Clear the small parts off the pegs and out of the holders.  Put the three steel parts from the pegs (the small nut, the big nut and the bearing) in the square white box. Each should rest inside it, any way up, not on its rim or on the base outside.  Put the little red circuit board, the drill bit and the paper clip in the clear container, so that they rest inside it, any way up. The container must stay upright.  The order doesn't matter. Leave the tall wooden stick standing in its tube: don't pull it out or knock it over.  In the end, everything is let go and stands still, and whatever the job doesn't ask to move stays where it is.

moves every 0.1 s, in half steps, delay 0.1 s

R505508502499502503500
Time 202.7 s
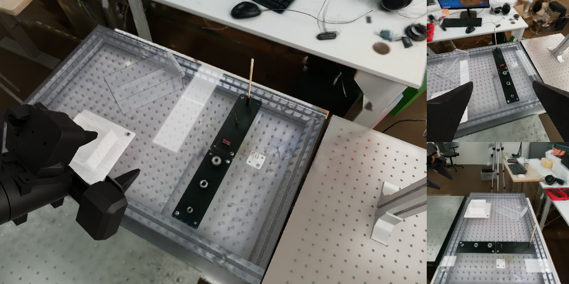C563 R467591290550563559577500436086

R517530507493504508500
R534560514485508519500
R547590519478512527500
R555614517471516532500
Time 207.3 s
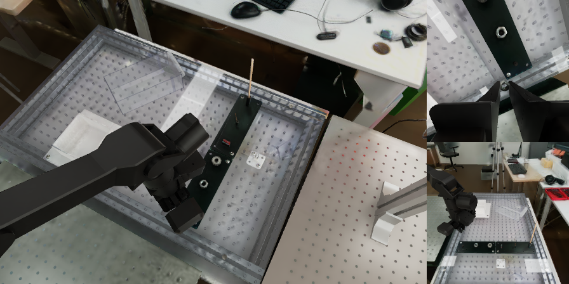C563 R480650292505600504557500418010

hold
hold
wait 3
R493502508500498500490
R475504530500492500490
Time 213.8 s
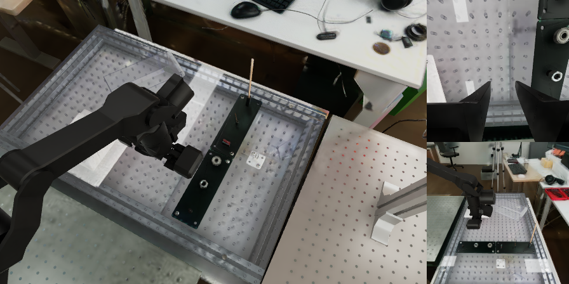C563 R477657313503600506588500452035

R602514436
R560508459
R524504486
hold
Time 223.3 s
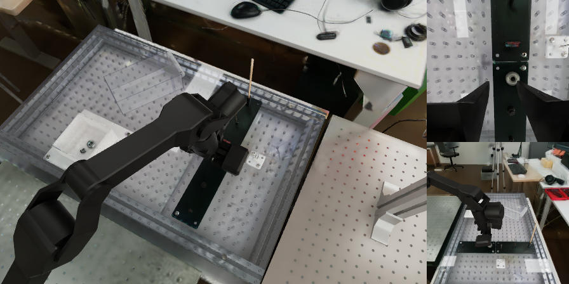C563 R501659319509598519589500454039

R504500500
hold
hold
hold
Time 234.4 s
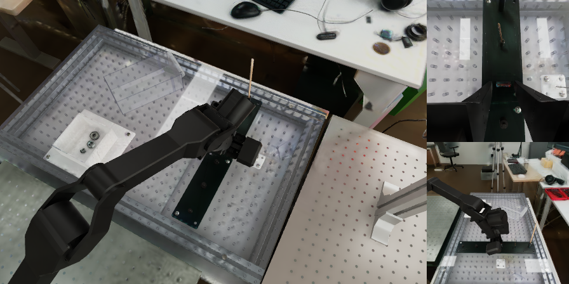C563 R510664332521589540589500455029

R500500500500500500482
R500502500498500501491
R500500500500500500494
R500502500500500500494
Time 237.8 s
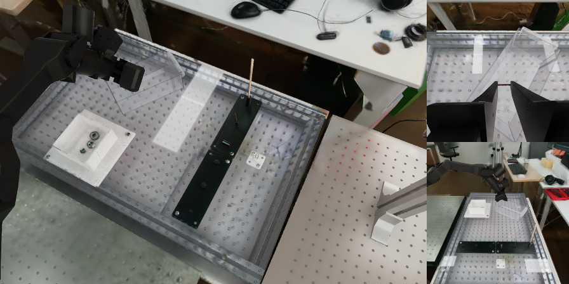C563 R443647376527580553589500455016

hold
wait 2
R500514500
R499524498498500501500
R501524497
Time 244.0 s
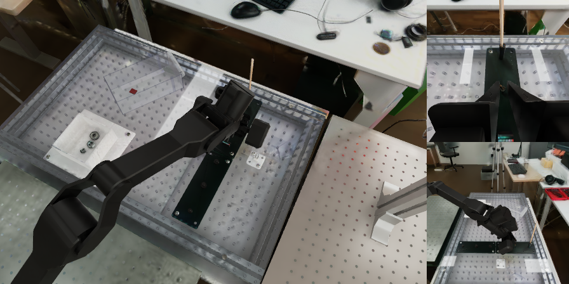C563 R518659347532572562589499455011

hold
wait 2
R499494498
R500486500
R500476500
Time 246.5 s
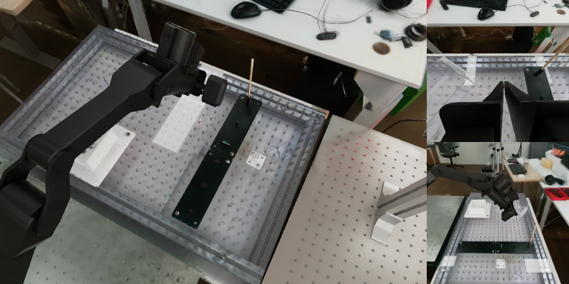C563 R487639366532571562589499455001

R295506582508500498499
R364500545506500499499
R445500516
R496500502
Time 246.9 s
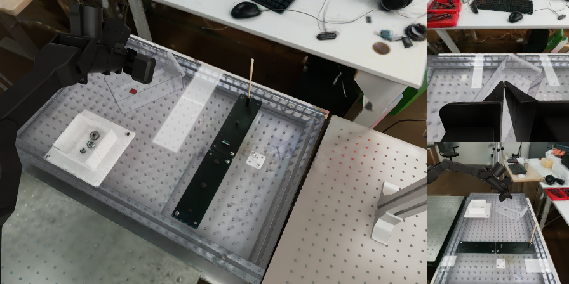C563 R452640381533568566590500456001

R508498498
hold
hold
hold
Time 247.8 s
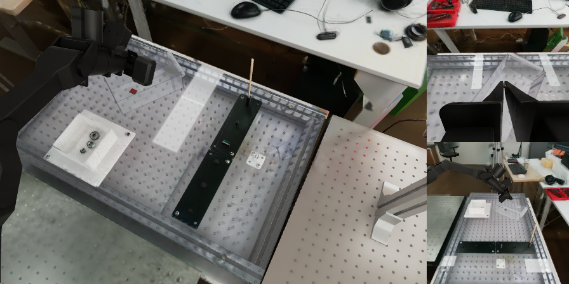C563 R452643381533568566589500455001

R502522499
R500524500
R498532501
R501520502
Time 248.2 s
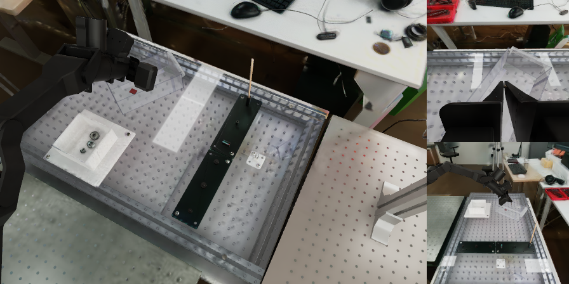C563 R452648381533568566589500455001

R501520502
R500526500
R500534500
R501524502
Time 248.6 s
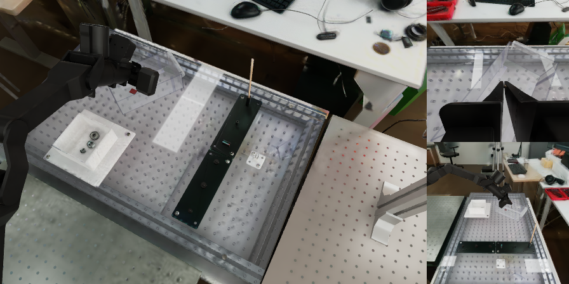C563 R452652381533568566589500455001

R500512500
R500506500
R500506500
hold
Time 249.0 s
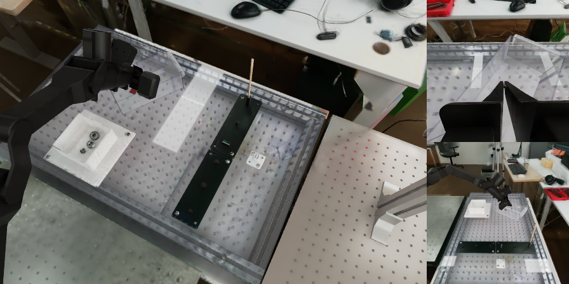C563 R452655381533568566589500455001

R500504500500500500522
R500502500500500500522
R500498500500500500517
hold
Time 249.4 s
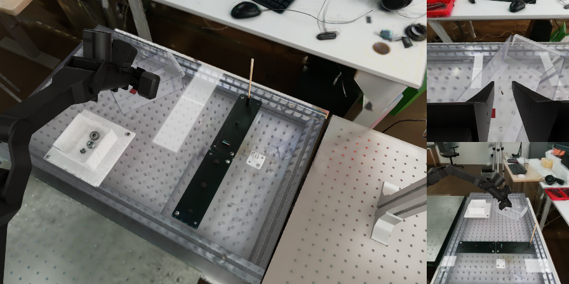C563 R452655381533568566589500455024

R506458495
R509418491
R520398481498500501500
R530400474
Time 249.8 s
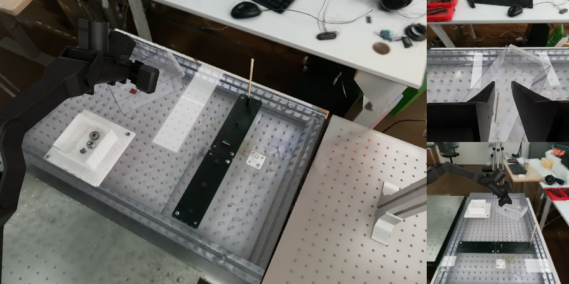C563 R454646380534568565589500455023

R522444482
R509480496
R496502502
R498504501
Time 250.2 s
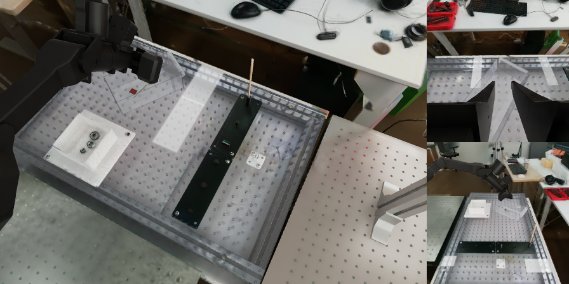C563 R457636377533568565589500455023

hold
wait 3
R513504496497500499500
R552514479493502499500
R605528455489502501500
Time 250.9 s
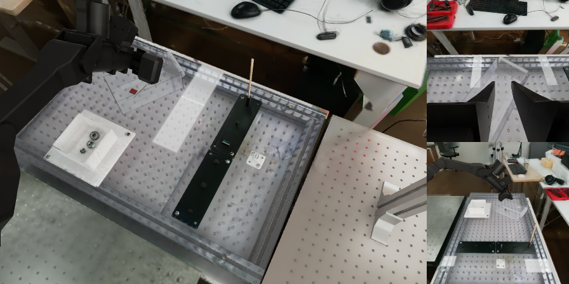C563 R459636376533569564589499455023

R648540429486500503500
R675548402483500502500
R684552380484502504500
R681550361486502507500
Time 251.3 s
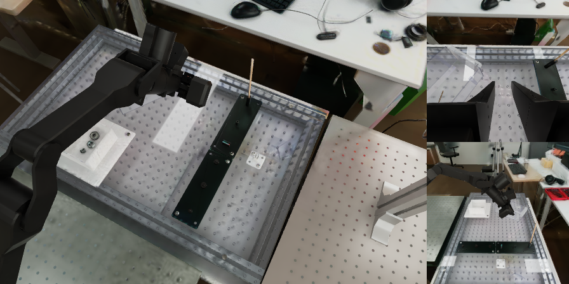C563 R489644360533576556589496454023

R664548349488500508500
R641540352492500506500
R612534366496500506500
R579524394498500505500
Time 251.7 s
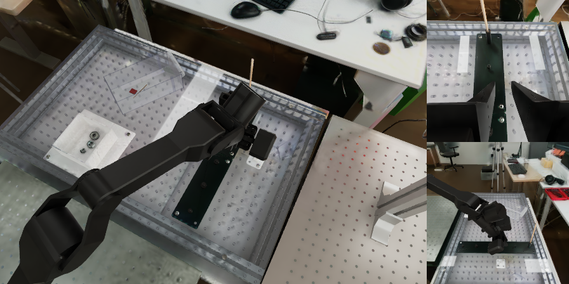C563 R521653331529581551588497453023

R546514435
R517504476
hold
hold
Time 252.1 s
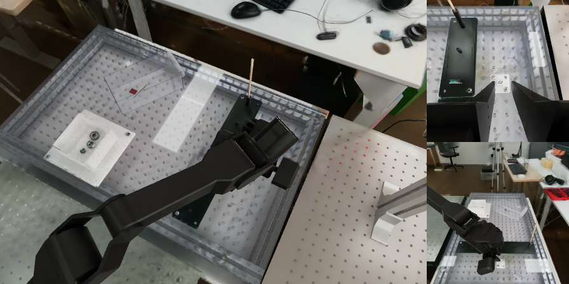C563 R529656319527582550588499453023

hold
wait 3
R500510504
R499522507499500503500
R502528508
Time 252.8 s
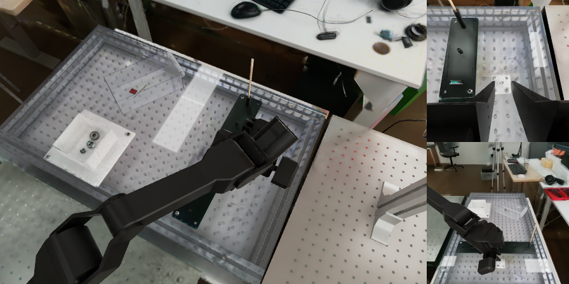C563 R529657320527582550589499454023

R503528510
R504518507
R502514504
R501506502
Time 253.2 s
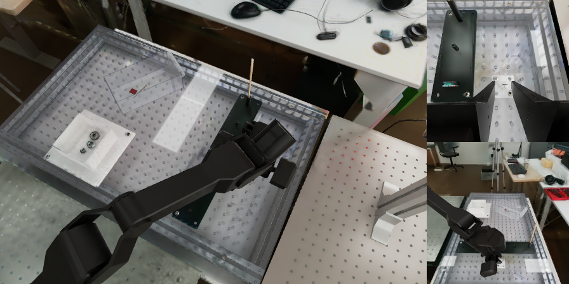C563 R529662321526583550589500454023

R501504502
R500502500500500500477
R501500502502500499477
R500500500500500500492
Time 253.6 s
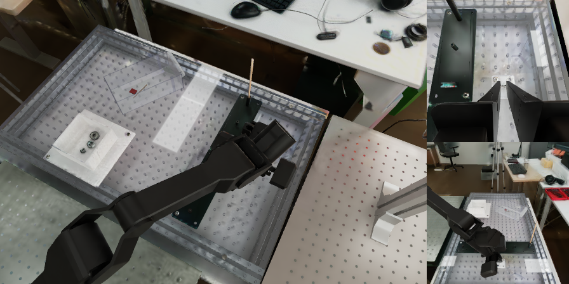C563 R529663321526582550589500454006

R500500500500500500495
R501500502500500500495
R500502500500500500495
R500492500
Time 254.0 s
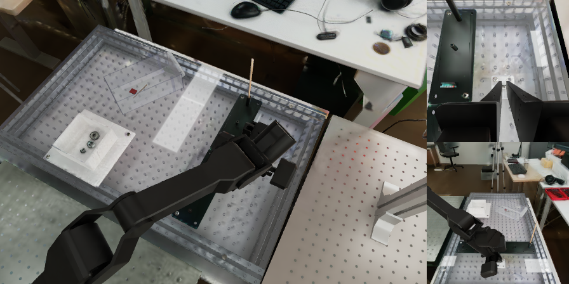C563 R529663321526582550589500454005

R500488500
R500474500
R500466500
R490440507
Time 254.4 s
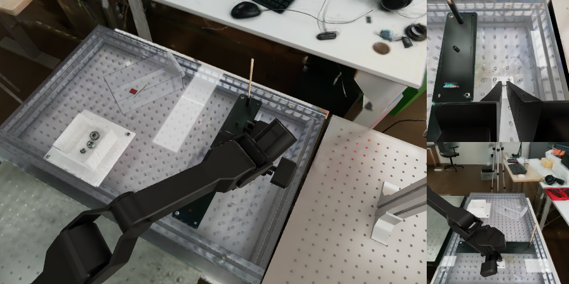C563 R529660321526582550589500454005

R481418512
R456416528
R438424542504500498495
R456460528
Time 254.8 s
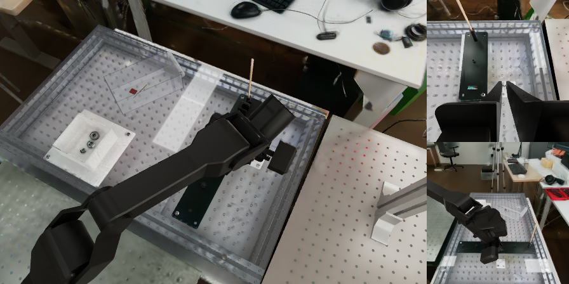C563 R524645325526582551589500454005

R486488507
hold
hold
hold
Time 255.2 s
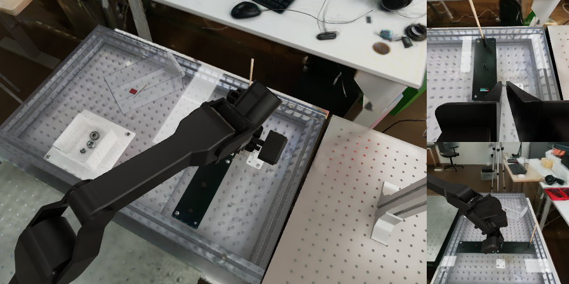C563 R520642327527581552589500454005

hold
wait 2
R487500515
R454504556
R406508607499500498495
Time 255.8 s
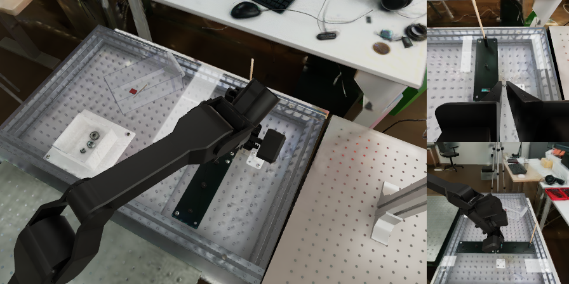C563 R518642330527581552589500454005

R357510644
R320508659503502496495
R293506654507502496495
R285506634510502497495
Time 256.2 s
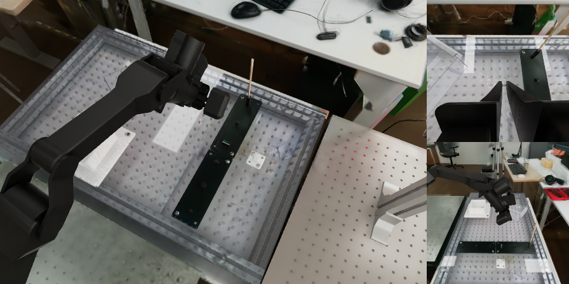C563 R488644358528581552589498454005

R295502604512500496495
R333500572510500497495
R394500539506500499495
R461498515
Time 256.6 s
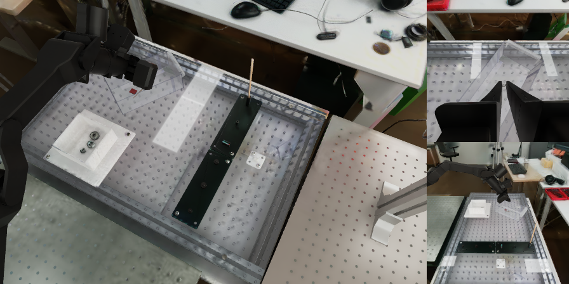C563 R450644377530576557589499455005

hold
R506498499
hold
hold
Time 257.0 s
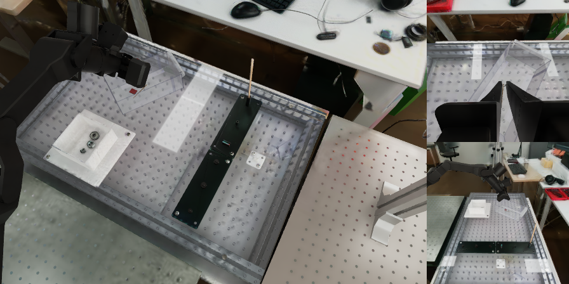C563 R448644378530576557589499454005

hold
hold
R501512502
R500524500499502503495
R500530500
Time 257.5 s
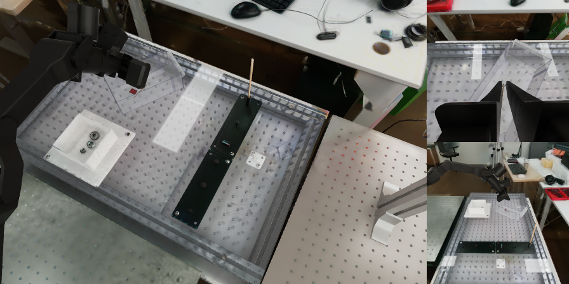C563 R448645378530576558589499454005

R500530500496500502495
R498532501
R498532501496500502495
R499530503
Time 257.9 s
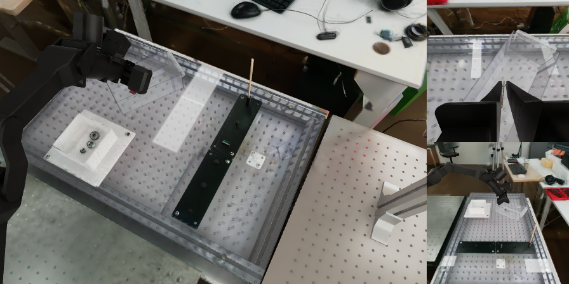C563 R448651378530577556589499453005

R498530501496500502495
R498530501
R500522500
R500514500
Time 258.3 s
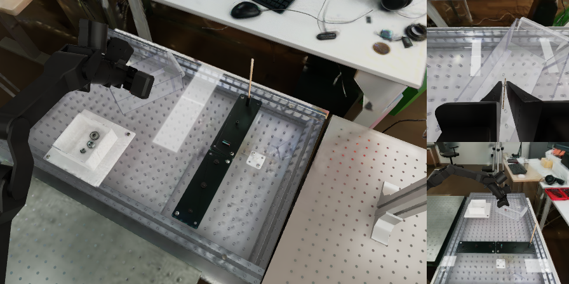C563 R448657378529579554589499453005

R500506500
R498506501
R498502501498500501514
R498500501498500501514
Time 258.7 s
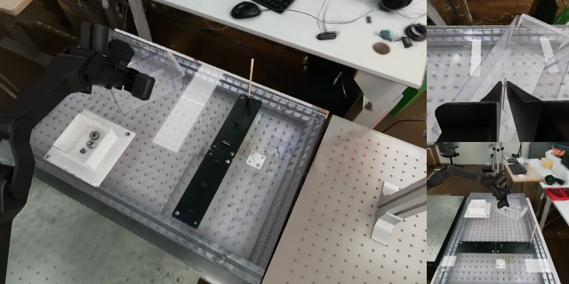C563 R448658378529579554588499453005

R498496501501498502513
R497498499
R499468498502500499500
R500438500
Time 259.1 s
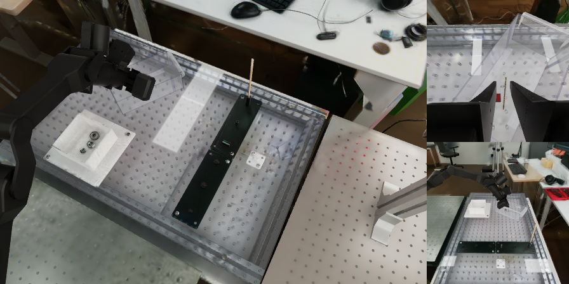C563 R448658378528579554589500454019

R492406488505500497525
R487392478505500497525
R489436483504500498514
R497478495
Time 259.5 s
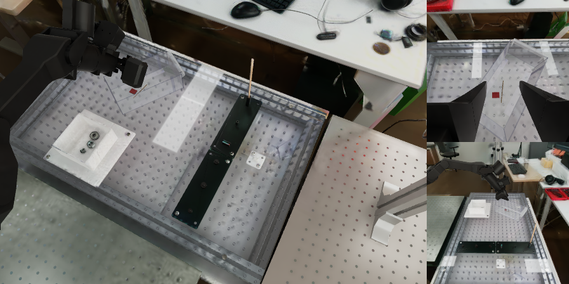C563 R446640376530577557589500454046

R502504499
R499504498
hold
hold
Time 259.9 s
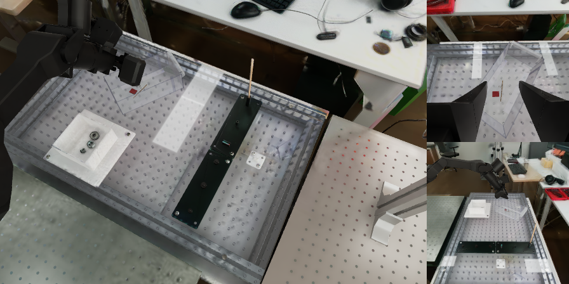C563 R447639375530577557589500454046

hold
hold
hold
hold
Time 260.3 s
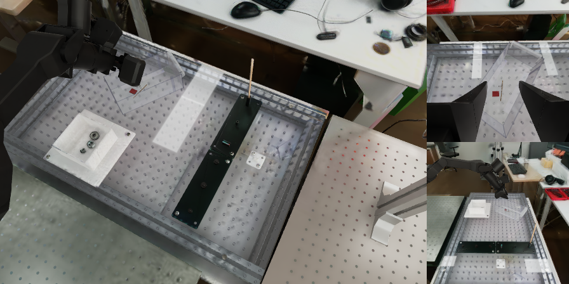C563 R447639375530577557589500454046

hold
hold
hold
hold
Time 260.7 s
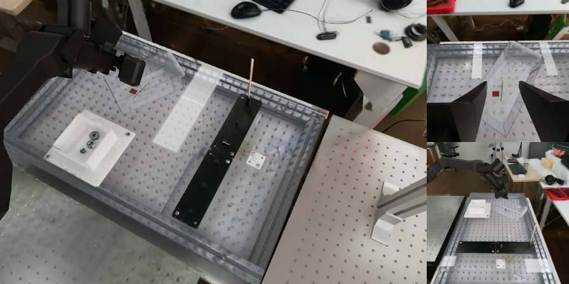C563 R446639375530577557589500454046

hold
hold
hold
hold
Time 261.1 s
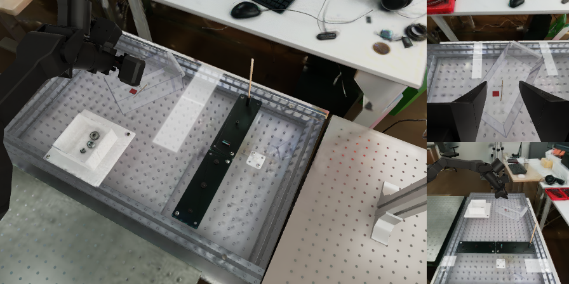C563 R446639375530577557589500454046

done
